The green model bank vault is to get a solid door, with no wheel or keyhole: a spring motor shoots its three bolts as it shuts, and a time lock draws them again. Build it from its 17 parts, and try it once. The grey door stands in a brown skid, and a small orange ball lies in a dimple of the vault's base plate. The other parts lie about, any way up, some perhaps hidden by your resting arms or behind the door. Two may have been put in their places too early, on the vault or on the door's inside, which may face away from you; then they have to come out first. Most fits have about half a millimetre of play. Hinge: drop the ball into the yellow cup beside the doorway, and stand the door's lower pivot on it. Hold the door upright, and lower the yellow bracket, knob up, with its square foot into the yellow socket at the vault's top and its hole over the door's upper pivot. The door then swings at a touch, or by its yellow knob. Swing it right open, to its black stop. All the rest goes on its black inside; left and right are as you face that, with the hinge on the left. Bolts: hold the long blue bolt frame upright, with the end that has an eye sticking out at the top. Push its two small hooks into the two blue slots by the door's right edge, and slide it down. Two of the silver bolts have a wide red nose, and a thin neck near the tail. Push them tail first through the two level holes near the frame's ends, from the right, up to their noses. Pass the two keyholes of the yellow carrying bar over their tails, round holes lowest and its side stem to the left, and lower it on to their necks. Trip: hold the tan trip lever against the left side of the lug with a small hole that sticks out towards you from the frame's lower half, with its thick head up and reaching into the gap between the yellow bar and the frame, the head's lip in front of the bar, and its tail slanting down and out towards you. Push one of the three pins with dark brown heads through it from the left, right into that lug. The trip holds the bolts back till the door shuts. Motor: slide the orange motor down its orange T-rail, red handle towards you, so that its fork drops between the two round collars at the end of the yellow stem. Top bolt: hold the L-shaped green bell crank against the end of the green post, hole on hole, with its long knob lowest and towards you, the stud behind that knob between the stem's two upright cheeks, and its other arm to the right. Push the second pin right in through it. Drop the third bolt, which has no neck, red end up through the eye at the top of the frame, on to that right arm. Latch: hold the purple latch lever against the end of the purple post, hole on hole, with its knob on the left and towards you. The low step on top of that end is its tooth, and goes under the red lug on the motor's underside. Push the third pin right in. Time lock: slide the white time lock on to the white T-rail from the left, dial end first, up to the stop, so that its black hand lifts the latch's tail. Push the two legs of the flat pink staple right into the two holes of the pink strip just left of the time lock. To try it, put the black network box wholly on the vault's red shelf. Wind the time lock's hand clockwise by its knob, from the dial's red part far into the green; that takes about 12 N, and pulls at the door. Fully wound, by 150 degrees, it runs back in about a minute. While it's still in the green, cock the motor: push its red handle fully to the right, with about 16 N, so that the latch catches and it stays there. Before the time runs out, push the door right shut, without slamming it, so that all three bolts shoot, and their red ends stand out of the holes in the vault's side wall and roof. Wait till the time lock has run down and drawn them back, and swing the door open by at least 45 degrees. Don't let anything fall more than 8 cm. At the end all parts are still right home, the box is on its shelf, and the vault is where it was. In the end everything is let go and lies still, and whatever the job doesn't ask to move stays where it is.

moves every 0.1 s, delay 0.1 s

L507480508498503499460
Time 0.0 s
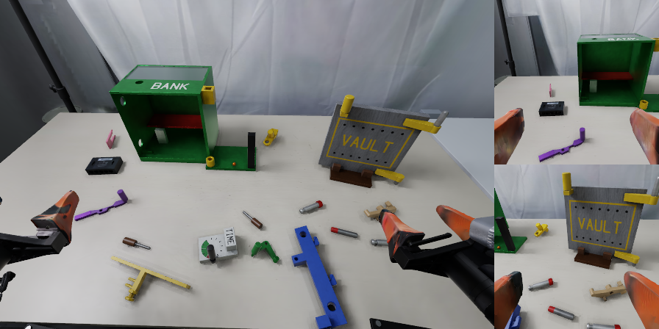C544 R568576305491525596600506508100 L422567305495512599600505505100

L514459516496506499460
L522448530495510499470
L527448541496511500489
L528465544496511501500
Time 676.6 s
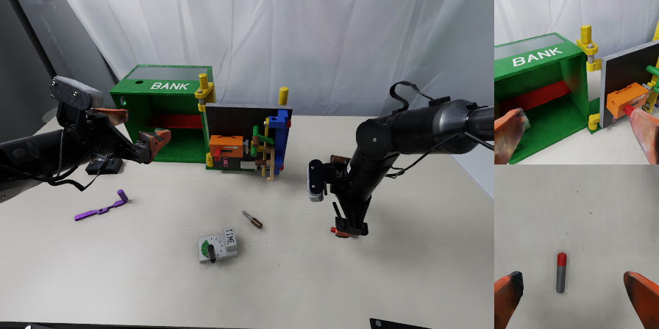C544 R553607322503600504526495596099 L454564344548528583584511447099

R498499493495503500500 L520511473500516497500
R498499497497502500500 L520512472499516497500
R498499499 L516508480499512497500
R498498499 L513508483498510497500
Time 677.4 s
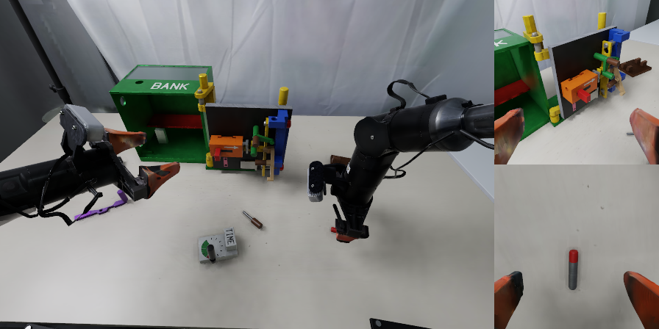C544 R553607321503600501528498596099 L461569332566527570571507430099

R498499498 L508506490497506497500
R498499498 L508506490497505497500
R499499498 L507507491497505497500
R499499498 L507506491498505497500
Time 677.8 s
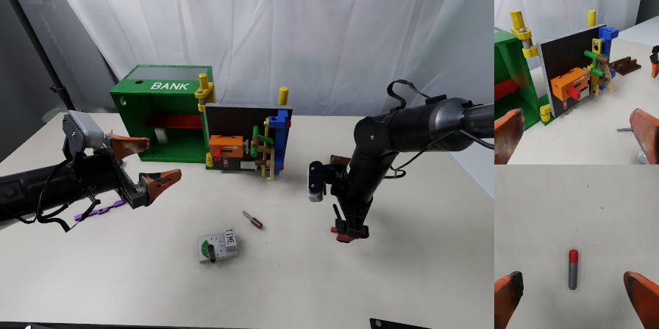C544 R553607321503600501528498596099 L463571330569528566568505427099

R499499499 L506504493498504497500
R498499499 L504503495499503498500
L503502497499503498500
L503502498
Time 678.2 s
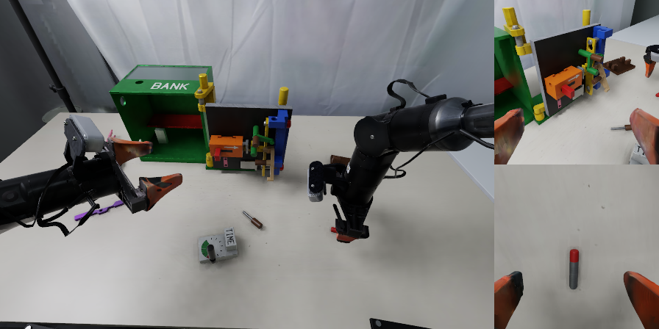C544 R553607321503600501528498596099 L463571329571527565567504426099

L503502498
L503501498
L503501498
L503501498
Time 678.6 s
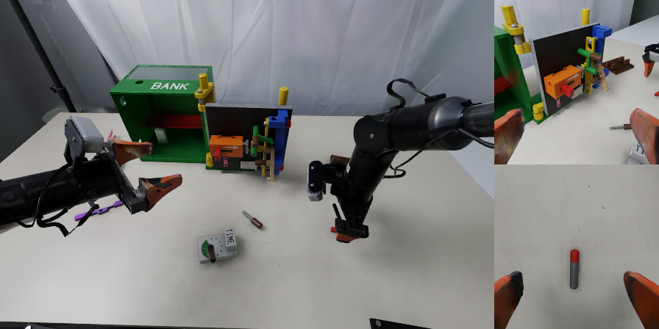C544 R553607321503600500529499596099 L463572329571527564566503425099

L503501498
L503501498
L503501499
L503501499
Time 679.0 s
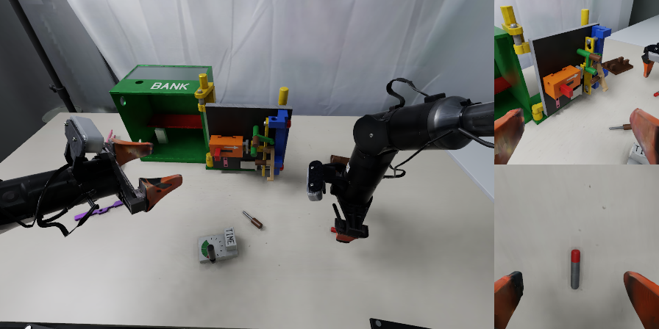C544 R553607321503600499529500596099 L464572328572527564566503425099

L502501499
hold
hold
R501510500500500500460
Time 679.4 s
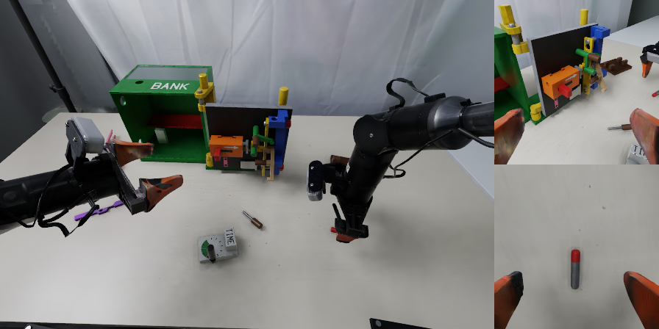C544 R553607321503600499529500596099 L464572328572527563565502424099

R501519500500500500460
R501517501501500500460
R501518500501500501461
R501518500501500501475
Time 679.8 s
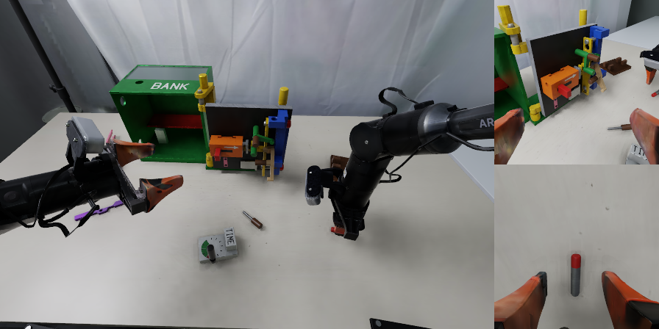C544 R553611321503600499529500596038 L464572328573527563565502424099

R501519499501500500490
R501513499
R502511499
R502510499
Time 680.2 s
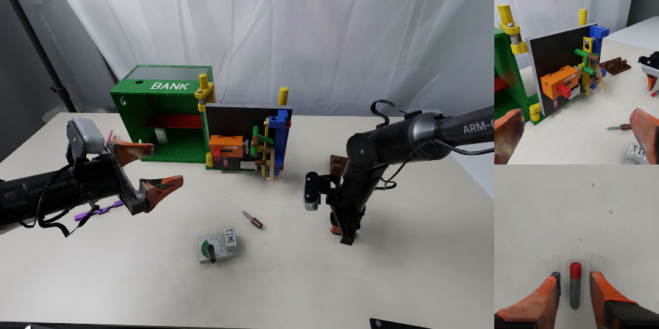C544 R552615321503600499530500595029 L464572328573527563565502424099

R502512498
R502511498
R502511498
R502511498
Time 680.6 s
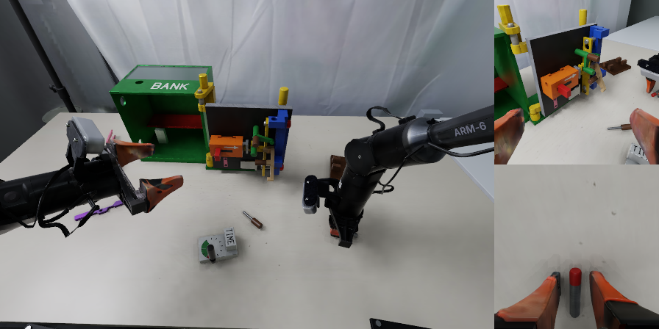C544 R552618321503600499530500595029 L464572328573527563565502424099

R502508498
R502505498
R502503498
R502503498
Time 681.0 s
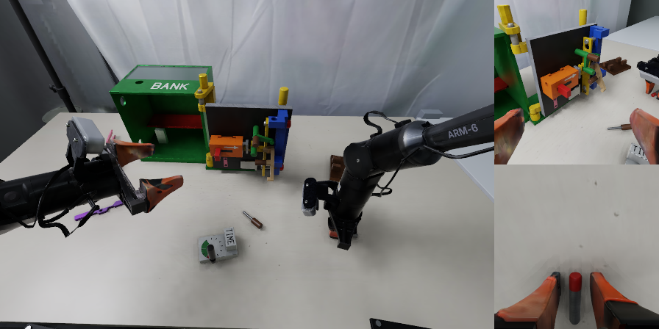C544 R552620321503600499530500595029 L464572328573527563565502424099

R502503498
R501502499
R501501499
R501501499
R501501499
R502501499
R502501499
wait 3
R501501500500500500471
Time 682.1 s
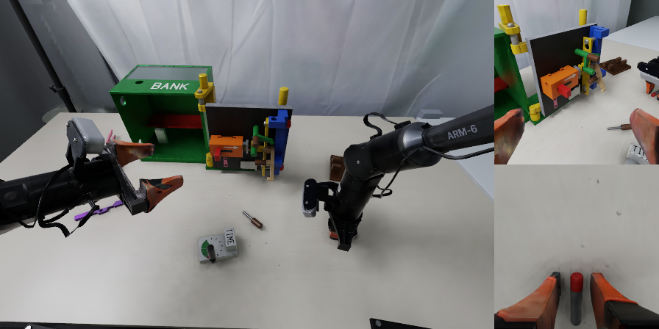C544 R553620320503600499530500595028 L464572328573527563565502424099

R500500500500500500471
R500500500500500500485
R500500500500500500489
R500500500500500500489
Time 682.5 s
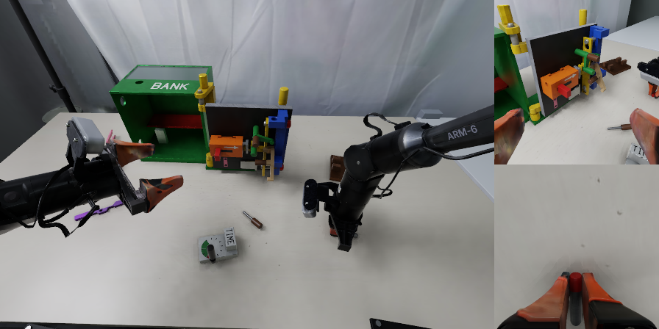C544 R553620320503600499530500595011 L464572328573527563565502424099

R500500500500500500489
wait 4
R497483499502500501490
R494465499504499502490
R486459502511499505490
R478462504516499508490
R473466509520501511490
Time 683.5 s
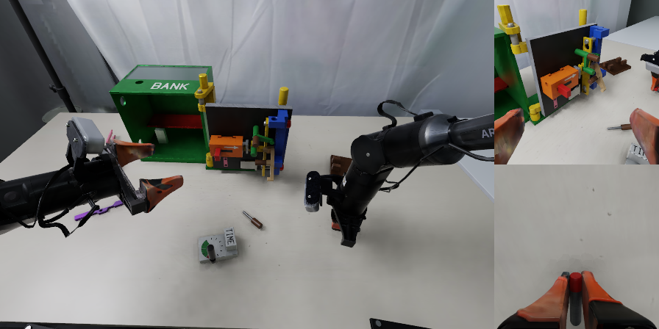C544 R550610321499600509528492596011 L464572328573527563565502424099

R471469512521503514490
R470468516521505516490
R470467518520506516490
R470465519519507517490
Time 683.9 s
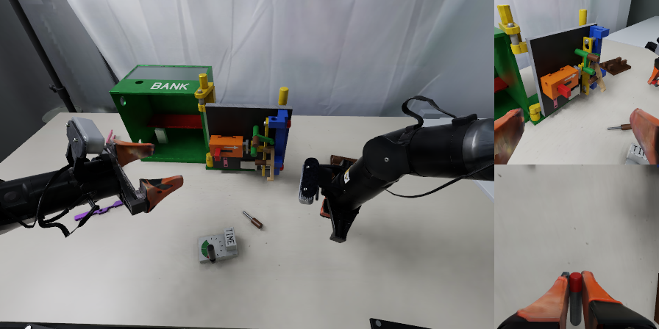C544 R542603324488595528532477592011 L464572328573527563565502424099

R471464520519507518490
R472462520518508519490
R473460521518508520490
R474458521517509521490
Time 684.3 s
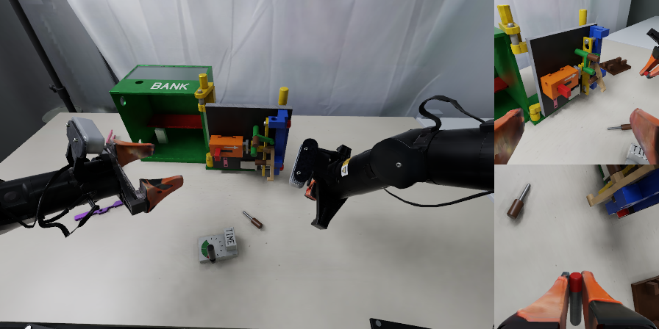C544 R533592331473583549545466582011 L464572328573527563565502424099

R475456521516509522490
R477455520515509522490
R479453520515508522490
R480451520515508523490
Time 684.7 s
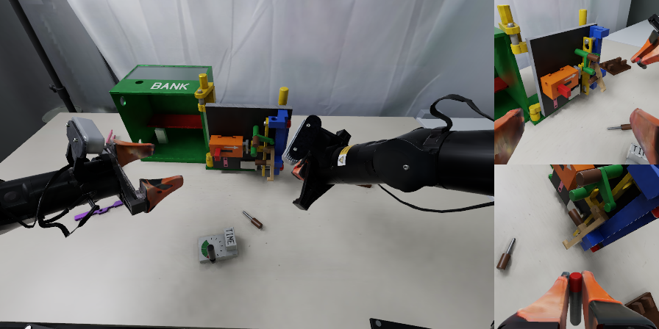C544 R526581336463568564560465572011 L464572328573527563565502424099

R481449520515508524490
R483447520515508525490
R484446520514508525490
R486445519514508525490
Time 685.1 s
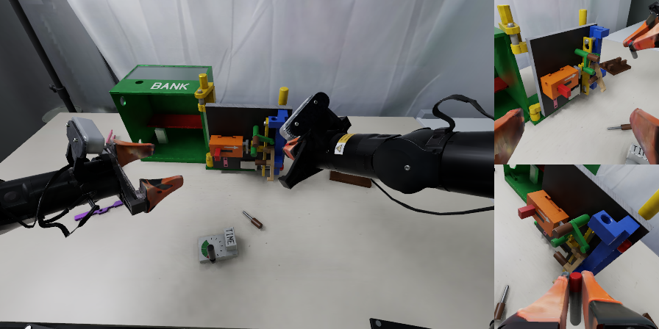C544 R521572341457552573572471563011 L464572328573527563565502424099

R488444519515507525490
R490446519514507525490
R492447519514507526490
R493452519514506525490
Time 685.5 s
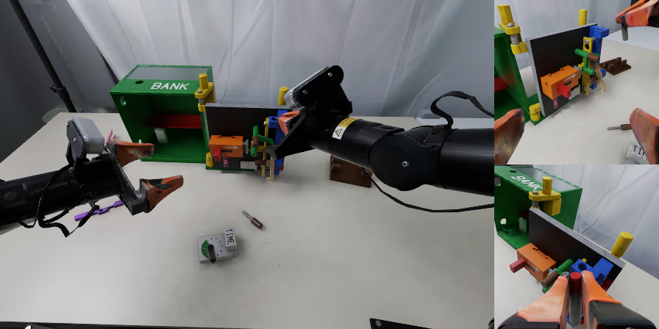C544 R518557348453528584584484553011 L464572328573527563565502424099

R495456519514506525490
R497472520514505522490
R499486521514504519490
R500492515510503513490
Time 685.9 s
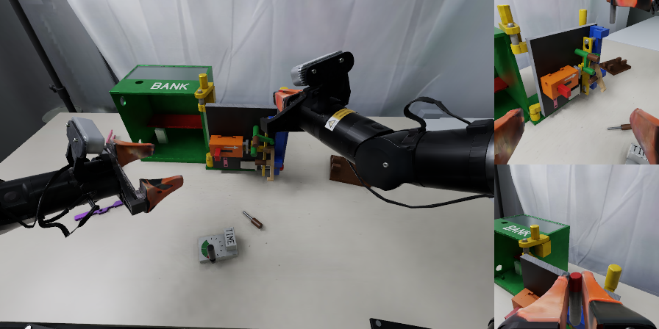C544 R516550354454506589589498546011 L464572328573527563565502424099

R500500508506501506490
R502503505504501502490
R502505504503500501490
R502505504503500501490
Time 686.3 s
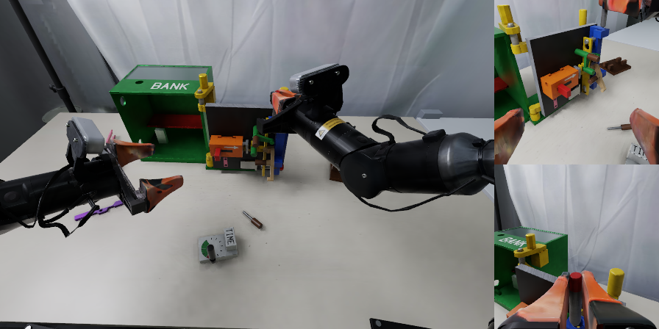C544 R516553356455502589589500545011 L464572328573527563565502424099

R502503504503500501490
R502502504
R502505504
R502508504
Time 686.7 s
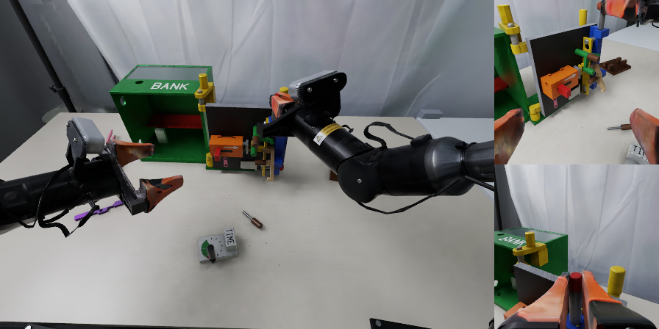C544 R515555357454500589589499546011 L464572328573527563565502424099

R502506503
R502499503
R502495502502501501490
R503493502502501501490
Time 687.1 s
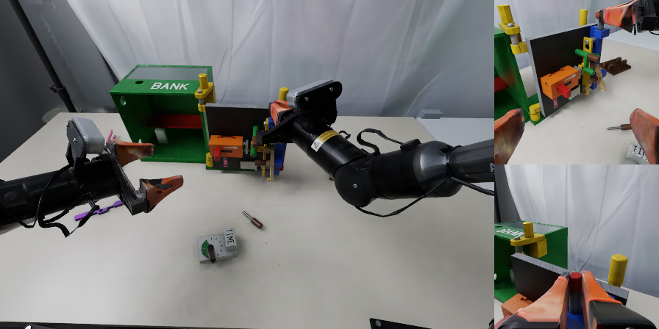C544 R515558357454502589589499546011 L464572328573527563565502424099

R503493502503501501490
R502493502503501501490
R502493502502501501490
R502493502
R502493502
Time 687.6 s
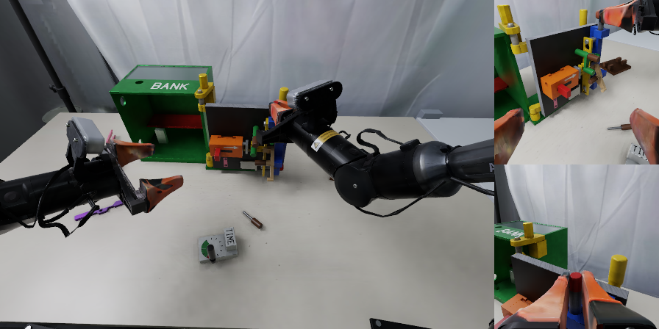C544 R515558357454501589589499546011 L464572328573527563565502424099

R502493502
R502493502
R502493502
R502494502
R502494502
R502494501
R501494501
R501495501
R501495501
R501494501
R501494501
R501494501
R501494501
R501494501
R501495501
R501495501
R501496501
R501496501
R501497501
R501497500
R501497500
R501497501
R501497501
R501497500
R501497500
R501497501
R501497501
R501497501
R501498501
R501498501
R500498500
R500498500
R499501500
R498504499
R498504499500499500490
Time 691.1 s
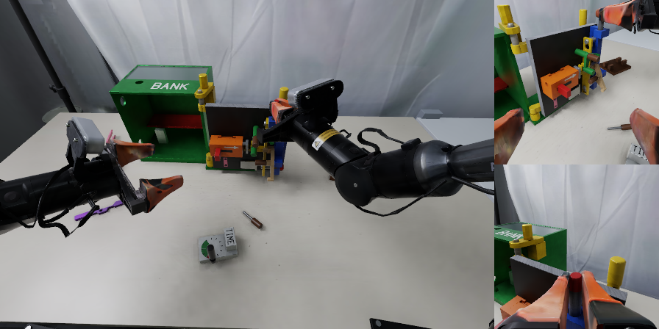C544 R516557357455500589589499545011 L464572328573527563565502424099

R498506499
R498509499
R499511499
R499513499
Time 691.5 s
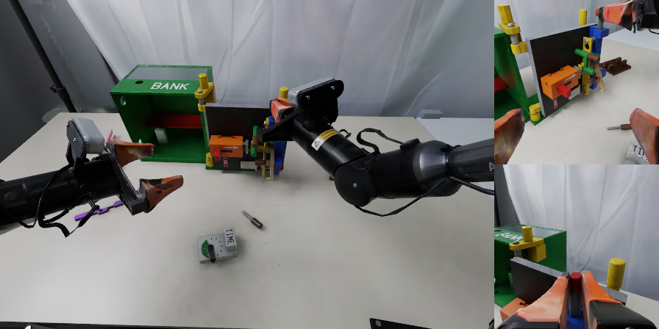C544 R516557357454499589589499546011 L464572328573527563565502424099

R499514499
R499515499
R499515499
R499516500
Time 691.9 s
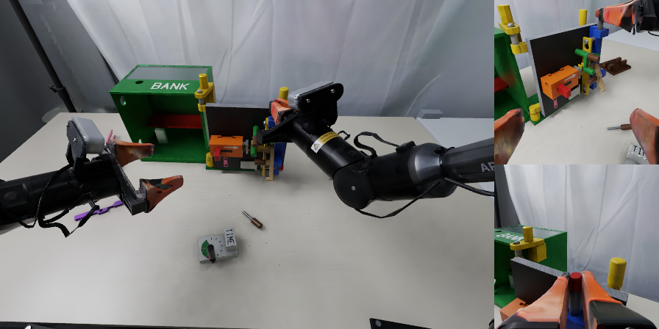C544 R516558357454498589589499546011 L464572328573527563565502424099

R499514500
R499513499
R500513499
R500513500
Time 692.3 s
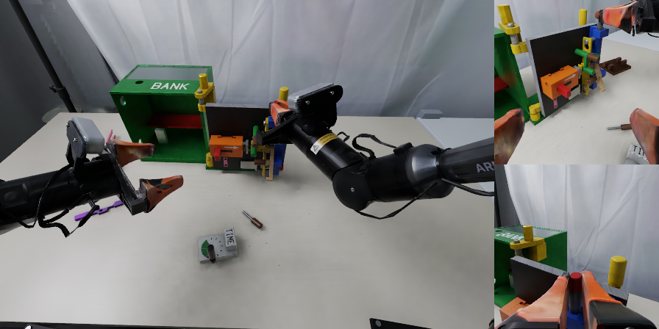C544 R515558357454497589589499546011 L464572328573527563565502424099

R500513500497500498490
R500513499497500499490
R499513499497500498490
R499513499497500498490
R499513499497500498490
R499513499497500499490
R499513499497500499490
R499513499497500499490
R499513499497500498490
R499513499497500498490
R499513499497500498490
R500507500499500499514
R501501500500500500513
R501502500500500500510
R501503500
R500503500
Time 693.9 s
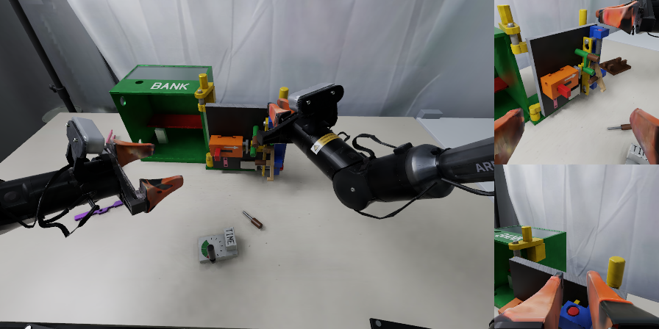C544 R516558358455497589589499545023 L464572328573527563565502424099

R500504500
R499504499
R499504499
R499504499
R499504499
R499504499
R498504499
R499504499
R499504499
R499504499
R499504499
R499504499
R499504499
R499504499
R499503499
R499503499
R499504499
R499504500
R499503500
R499503499
R499503499
R499503499
R499503499
R499503499
R499503499
R499503500
R499503500
R499502500
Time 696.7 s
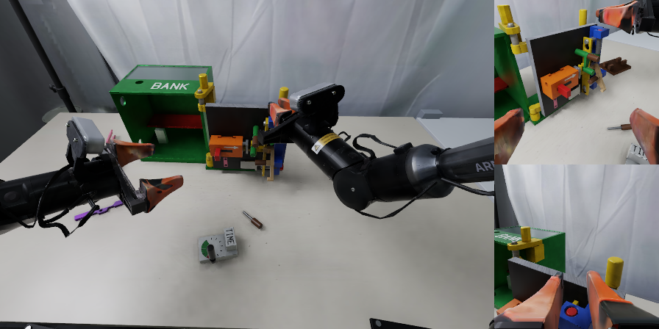C544 R516558358455497589589499545023 L464572328573527563565502424099

hold
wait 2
R503502490 L498509506501499508500
R506502481 L497519512502499516500
R509507471497499498540 L494525515502499521500
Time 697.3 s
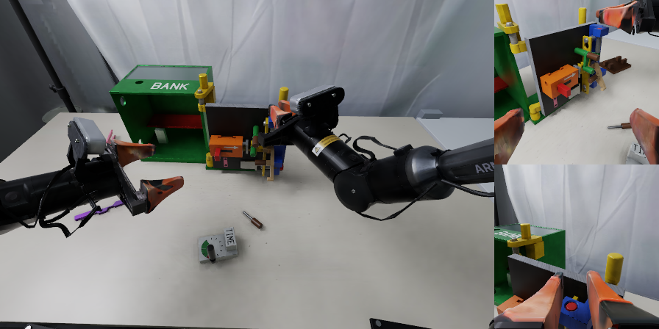C544 R517560356455498589589499545023 L464573329572529563565504424099

R510509466496498497540 L491525517502498522500
R510510469495499497540 L492520514502498519500
R505520473491498494540 L491519513502499519500
R500528476487497491531 L490519514502499520500
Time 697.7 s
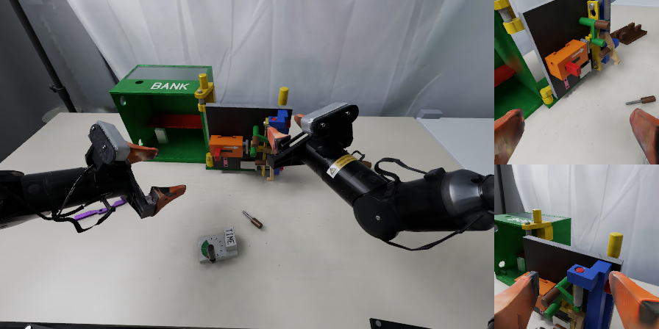C544 R520564345452506588588498548085 L462582333563544564562521424099

R499527481488497492514 L490516512502500517500
R498530481487497491500 L490516511502500518500
R498532479486496491500 L489517511502500519500
R498528481488497492500 L490515510502501517500
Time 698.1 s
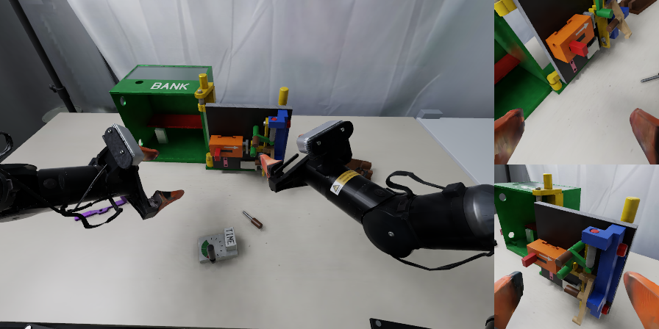C544 R519575338450524583585497552098 L460588336554555564556534424099

R498530480487496491500 L488515510501501517500
R497532479486496490500 L488515510501501519500
R498528481488497492500 L490513509501501517500
R498530480487497491500 L488514508501502519500
